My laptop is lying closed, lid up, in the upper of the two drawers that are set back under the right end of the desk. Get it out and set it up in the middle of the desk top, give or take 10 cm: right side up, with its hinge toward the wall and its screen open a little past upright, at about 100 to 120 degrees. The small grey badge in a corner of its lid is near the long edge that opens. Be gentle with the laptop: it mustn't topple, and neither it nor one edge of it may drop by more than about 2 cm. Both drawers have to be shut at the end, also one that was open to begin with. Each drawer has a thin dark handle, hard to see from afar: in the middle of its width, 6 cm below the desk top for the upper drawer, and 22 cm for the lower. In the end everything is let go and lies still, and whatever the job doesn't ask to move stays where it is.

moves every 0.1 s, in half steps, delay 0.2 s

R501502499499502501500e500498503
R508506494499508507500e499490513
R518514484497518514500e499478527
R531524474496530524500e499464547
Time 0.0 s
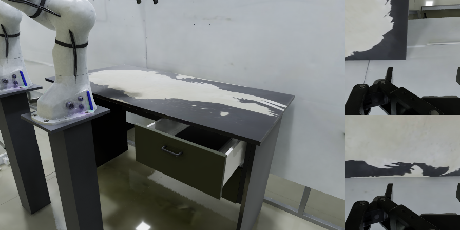C523 R474492519526589538419500558088e377446405 L348492607528587540418499557088e273448476

R545532465496544533500e502448566
R555536458496554544500e510432588
R564538451495566551500e523420606
R573544442495576559500e540412622
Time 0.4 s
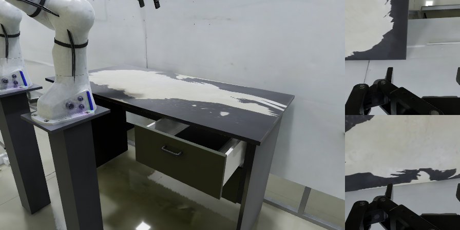C523 R479497513521592532430491571088e377442412 L348492607528587540418499557088e273448476

R578550434495586565500e560408634
R582556427495594571500e583408639
R585560418495600576500e607414640
R585564410497606581500e633424635
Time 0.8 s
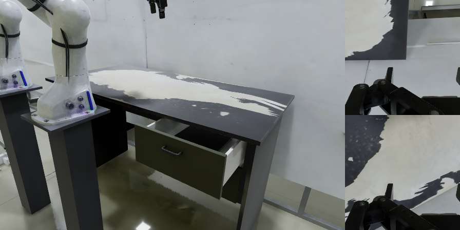C523 R487505503507596526462479590088e380434424 L348492607528587540418499557088e273448476

R586568403500612583500e659436624
R586574394501618588500e680452605
R585578384504622590500e699470582
R582582376508622592500e711492555
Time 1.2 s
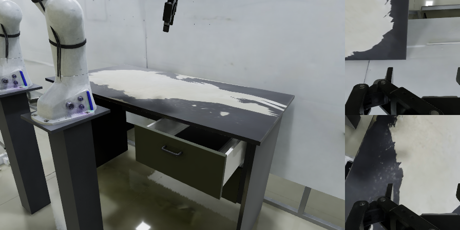C523 R497516488484595527524477594088e395424442 L348492607528587540418499557088e273448476

R577586369510622593500e720514524
R572590360514622595500e722536490
R566594352518622596500e716558456
R556600345523618594500e701580425
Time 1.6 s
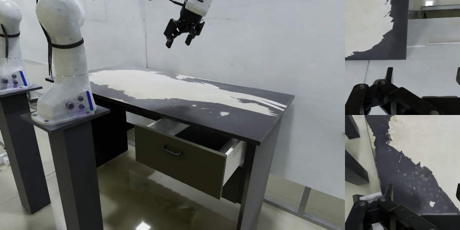C523 R505529467466581548581499559088e421422449 L348492607528587540418499557088e273448476

R546604338528614592500e682600396
R532608335534610589500e657616371
R519610334539604586500e628632354
R505610334544600581500e597644343
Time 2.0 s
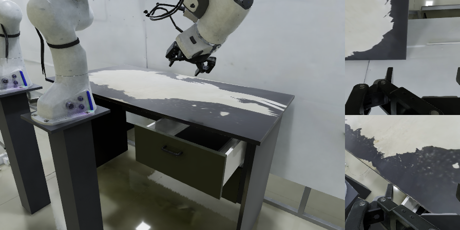C523 R510545442472559576592539504088e448431439 L348492607528587540418499557088e273448476

R489610339548594577500e566652338
R477610346550586571500e537658341
R464608356552580564500e511660349
R456604368553572557500e488658360
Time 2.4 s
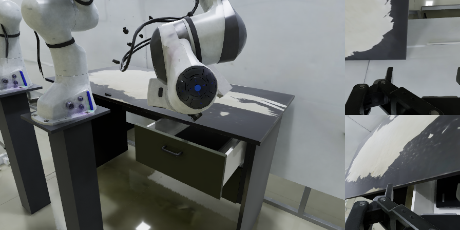C523 R506563417499534594561574474088e461450417 L348492607528587540418499557088e273448476

R449598380552566550500e470652376
R446590395551558542500e457644392
R446582409549552536500e449634409
R449570423544546529500e447620426
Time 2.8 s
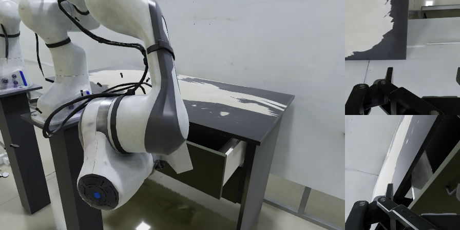C523 R496580399529514595526594478088e459471397 L348492607528587540418499557088e273448476

R454560436540538525500e450604443
R464546448534530519500e456586457
R475532459526522514500e464566471
R491518469519514510500e479546482
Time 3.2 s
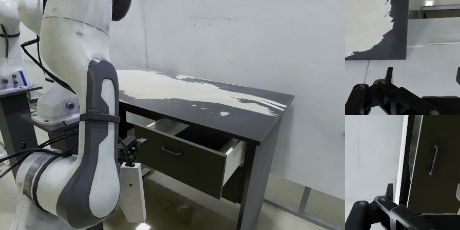C523 R485592389550501587508600495088e452487385 L348492607528587540418499557088e273448476

R503506477511508506500e489526492
R511498483507504504500
R514494486506504503500
R514492486504504501500
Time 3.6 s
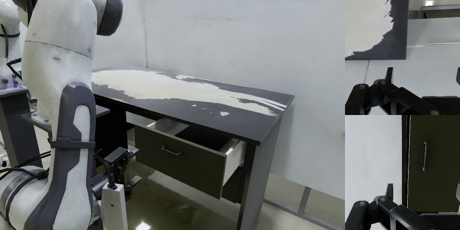C523 R482596386555496583504600502088e447494382 L348492607528587540418499557088e273448476

R513494487504504501500
R511494489504504501500
R510496490
R504498493
